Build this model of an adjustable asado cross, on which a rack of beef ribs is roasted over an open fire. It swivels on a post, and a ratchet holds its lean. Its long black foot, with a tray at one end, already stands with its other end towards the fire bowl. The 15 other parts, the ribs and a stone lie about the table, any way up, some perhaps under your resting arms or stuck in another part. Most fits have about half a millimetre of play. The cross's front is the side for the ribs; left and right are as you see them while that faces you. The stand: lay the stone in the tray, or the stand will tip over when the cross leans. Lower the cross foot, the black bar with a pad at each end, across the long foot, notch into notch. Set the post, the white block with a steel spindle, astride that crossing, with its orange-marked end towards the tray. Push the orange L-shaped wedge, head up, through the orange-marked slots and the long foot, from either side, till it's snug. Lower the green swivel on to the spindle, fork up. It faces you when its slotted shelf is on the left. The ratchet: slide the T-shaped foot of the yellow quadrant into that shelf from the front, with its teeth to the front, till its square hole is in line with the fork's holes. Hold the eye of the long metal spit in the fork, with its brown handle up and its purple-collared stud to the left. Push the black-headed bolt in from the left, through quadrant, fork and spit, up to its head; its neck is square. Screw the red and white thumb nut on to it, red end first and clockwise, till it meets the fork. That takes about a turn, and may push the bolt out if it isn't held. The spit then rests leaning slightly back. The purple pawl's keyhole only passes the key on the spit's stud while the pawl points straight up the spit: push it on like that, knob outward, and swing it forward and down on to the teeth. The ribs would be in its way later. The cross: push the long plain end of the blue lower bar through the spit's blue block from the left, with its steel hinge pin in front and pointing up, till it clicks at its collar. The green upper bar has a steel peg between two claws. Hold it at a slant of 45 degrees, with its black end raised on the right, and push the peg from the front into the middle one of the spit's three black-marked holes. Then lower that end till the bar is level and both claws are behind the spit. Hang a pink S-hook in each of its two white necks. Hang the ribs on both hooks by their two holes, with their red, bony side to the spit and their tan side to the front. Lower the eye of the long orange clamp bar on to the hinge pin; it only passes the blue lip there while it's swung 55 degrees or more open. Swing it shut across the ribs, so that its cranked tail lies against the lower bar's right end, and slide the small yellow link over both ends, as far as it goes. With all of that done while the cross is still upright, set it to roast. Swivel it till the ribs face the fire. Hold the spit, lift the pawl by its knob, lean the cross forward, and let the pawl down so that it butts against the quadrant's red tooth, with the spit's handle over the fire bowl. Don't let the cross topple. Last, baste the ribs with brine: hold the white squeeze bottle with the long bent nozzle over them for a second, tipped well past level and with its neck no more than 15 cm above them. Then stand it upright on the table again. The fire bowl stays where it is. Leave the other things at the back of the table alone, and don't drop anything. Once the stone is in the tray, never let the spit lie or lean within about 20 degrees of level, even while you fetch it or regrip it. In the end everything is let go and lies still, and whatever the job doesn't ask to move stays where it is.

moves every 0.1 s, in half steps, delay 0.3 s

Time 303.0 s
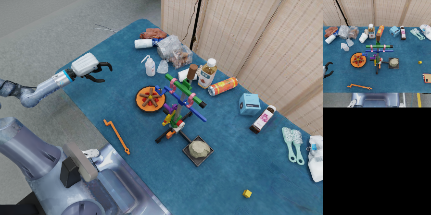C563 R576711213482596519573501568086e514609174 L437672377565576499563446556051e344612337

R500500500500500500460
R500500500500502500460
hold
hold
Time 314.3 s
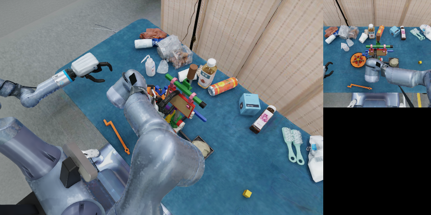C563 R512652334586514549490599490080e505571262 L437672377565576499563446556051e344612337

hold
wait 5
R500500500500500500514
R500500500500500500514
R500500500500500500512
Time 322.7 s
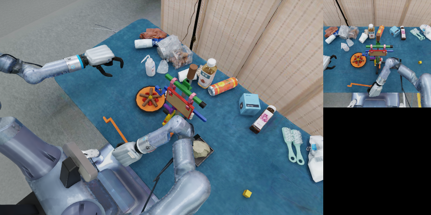C563 R469698299507591541426532442010e516617251 L448668381543589485578472556051e353592348

R558454495514482486495 L545466488486500526495
R557456496513484487495 L546460484488500521500
R557458496511484486495 L537466480489498517488
R559456496513482484495 L527472476490496513488
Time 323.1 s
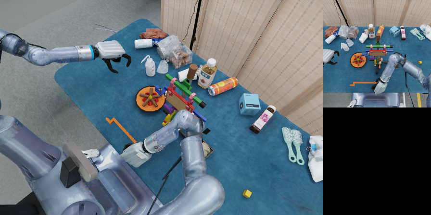C563 R480689298510586550437545437010e520609249 L457663381526594476582491556044e367576353

R557456496513482487495 L522472474493496510495
R557456496513484487495e512474479 L524476459489492514500
R558454495513484484495e512474476 L528478446486488520500
R555458495511484486495 L530476440486488517500
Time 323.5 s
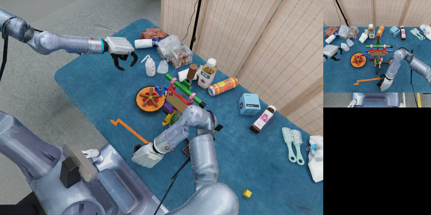C563 R491680298511580559449556434010e524601245 L463657376516594470581505558030e382560350

R555458495513484487495 L526484439485486516500
R558456495513484487495 L520496436485486519500
R558456495511484486495 L522500435483486517500
R558456495511486486495 L520500433483484514500
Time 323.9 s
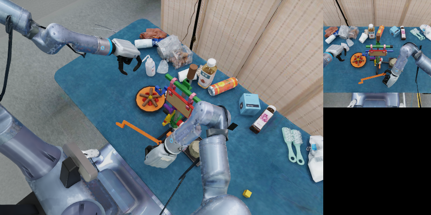C563 R502672297511573568463566435010e526595241 L467653367505593463575520562030e396549341

R561454495514484486495 L519502432482482513500
R558458495513486487495 L518504433483482514500
R556458494511486486495 L518502433482480513500
R558454495513484484495 L519502429480480509500
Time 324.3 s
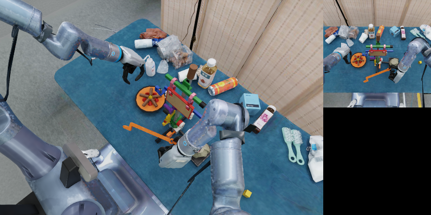C563 R513663297509565575478575438010e528589237 L471653354497589454566536566030e408544332

R558456495511486486495 L518502433482480507500
R534476497507494493495 L519500435482480507500
R513492498 L520498430480480506500
L519500438483482506500
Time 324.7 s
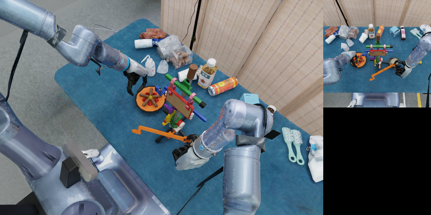C563 R524654296505558582493582443009e528584232 L475654341498582443553549569030e415546330

L518500439483482506500
L518498439482480504500
L515498445483484503500
L509500465490490502500
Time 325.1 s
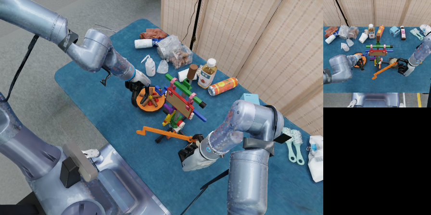C563 R527653295505556583495583444009e528582231 L479654328503574433542560568030e420548329

L508504472493492502500
L507506473496494501500
L507506473496496501500
L505504477496498501500
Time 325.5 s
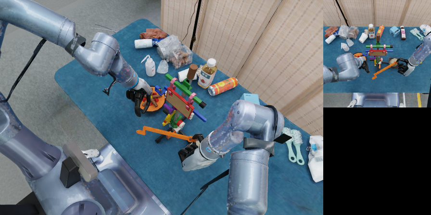C563 R527653295505556583495583444009e528582231 L481653319510568427533567566030e424550328

L505504483
L504504484497496500500
L504504484
L503504483497498500500
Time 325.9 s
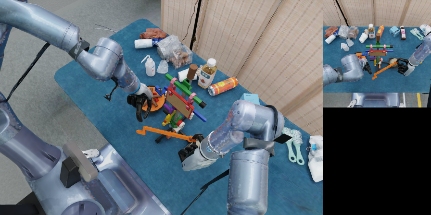C563 R527652295505556583495583444009e528582231 L483655315511566425531569565030e426551327

L501504484
L501502490
L501500496
hold
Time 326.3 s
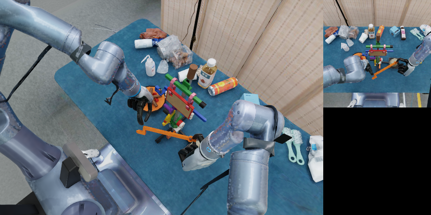C563 R527652295505556583495583444009e528582231 L483655312513565425529570565030e427551326

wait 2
L501506490
L503512483
L501510484
L503508489
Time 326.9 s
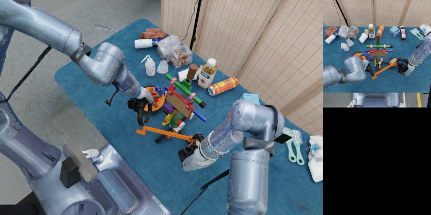C563 R527652296505556583495583444009e528582231 L484656311513564425529570565030e427551326

L503508489
L503510489
L501510490
L500510492501500501484
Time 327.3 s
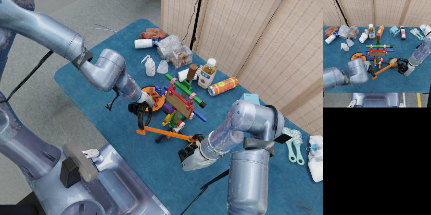C563 R527652296505556583495583444009e528582231 L484657309513564424529570565030e429552325

L499510496501500501484
L499506499500500500481
L499502501501500499488
L499500501500500500493
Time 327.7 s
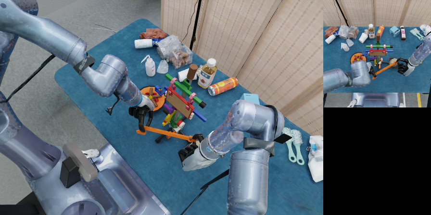C563 R527652296505556583495583444009e528582231 L484659306513564424529570565018e430553324

L499500501500500500493
L499500501500500500493
hold
hold
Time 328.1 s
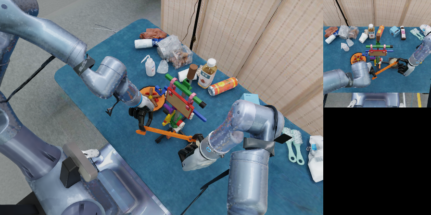C563 R527652296505556583495583444009e528582231 L484660306513564425529570565010e431553324

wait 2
R500500500500500500514
R500500500500500500513
R500500500500500500509
hold
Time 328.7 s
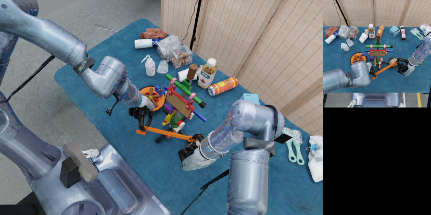C563 R527652296505556583495583445009e528582231 L484660306513564425530570565010e431553324

hold
hold
R500494494500500500522
R503486489500500500522
R510478470499494496514
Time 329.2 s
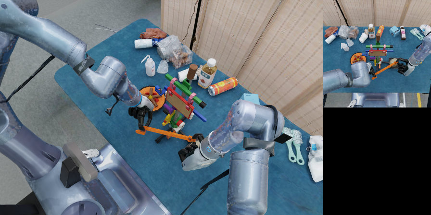C563 R527652296505556583495583444012e528582230 L484660306513564425529570565010e430553324

R514474455498490490506
R524486467498486484509 L483502523504498501493
R530502490498484482508 L462504544507496501494
R533510501498482482506 L450508557507496501494
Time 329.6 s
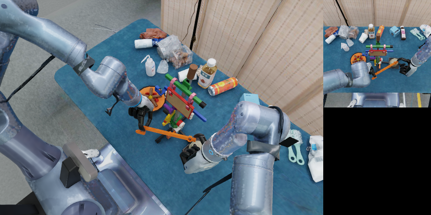C563 R528649292504555583498583445030e528580228 L484660306513564425529570565010e430552324

R517506503500488489500 L469504537
R518506501498490487508 L469504537506496500494
R524508504498484484508 L460504544508496500494
R533510504498482482506 L447506557509496503494
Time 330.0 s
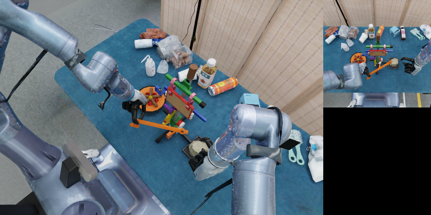C563 R534649290501556583514582445035e528578226 L477661314514567427527568568010e426551327

R520508503498488487500 L471502536
R517508503498488487507 L471504536506496500494
R521510504498484484507 L460506544506496500494
R530510504498482482506 L447508557509496503494
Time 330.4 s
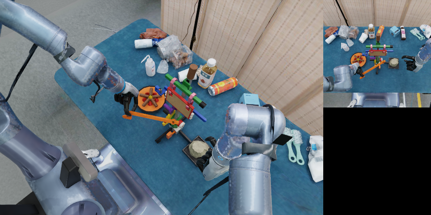C563 R539650290500556583528579446039e528578227 L469661323515571431525565572010e420549330

R517508503500488489500 L469504537
R517508503500488489508 L469504534506498500494
R524510501498484484508 L460504544506496500494
R533510501498482482506 L448506556507496501494
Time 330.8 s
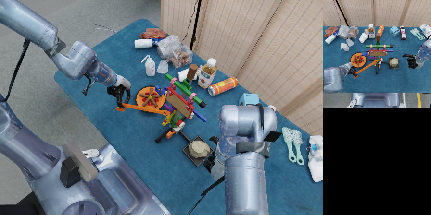C563 R543652291497557582541576449043e528578227 L462662332516574435523561576010e415548332

R521508501498488487500 L468504536
R521508501498488487507 L469504534504496501494
R524510501498484484507 L461504543507496501494
R530510501498482482506 L448506556509494503494
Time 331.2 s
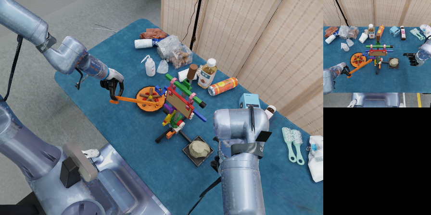C563 R548653292495558581553570453047e528578227 L454663341517577438521558579010e410547335

R520508500500488489500 L466506534
R521506501500488489507 L468506536504498501494
R525510500498484484507 L461506543506498500494
R531510500498482482505 L448506556508494500494
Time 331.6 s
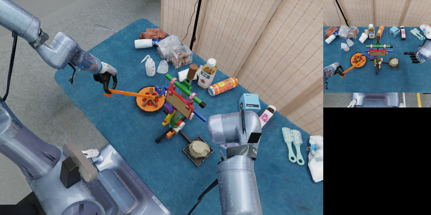C563 R553654292492559580565564459051e528578226 L446664349518580443518555582010e405547337

R518508498498488487500 L466504534504496501494
R518506498498488487500 L466504534504498501494
R523510500498484484500 L460504544506496500494
R530510498498482482500 L447506554509494503494
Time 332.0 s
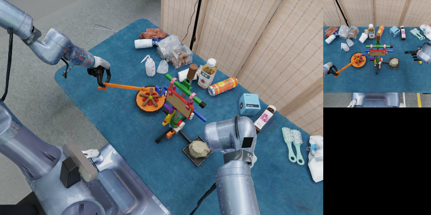C563 R558656293490560579575557466054e529579224 L439665358519582447516551584010e400547338

R518508498500488489500 L468506533
R514508497500488489500e504514487 L468506533504498501494
R517510497498486484500 L461508546506496500494
R520512497498482482500 L448508559510494501494
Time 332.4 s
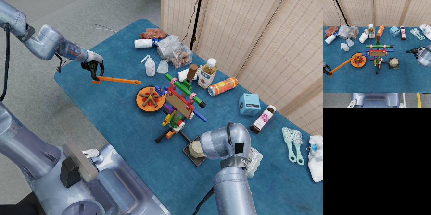C563 R562657293489562578584548474054e529580222 L431666367520585451514547587010e396547340

R511508497498488487500 L468506536506498500494
R511508494498488487500 L472514534507496501494
R516510496498484484500 L468522544511494503494
R518512493498482482500 L455528554514494505494
